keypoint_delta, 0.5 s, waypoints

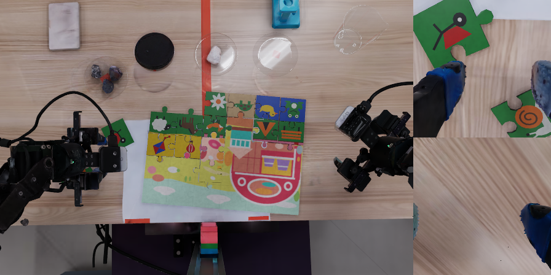R 268 771 72, -24 95 20, 63 -1 78, 66. L -199 797 54, 30 94 12, 2 12 -99, 42. Camera 848, 0 99 11, 100 0 0

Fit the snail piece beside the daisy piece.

R500500500497500496503500503 L443495511427501438538507441
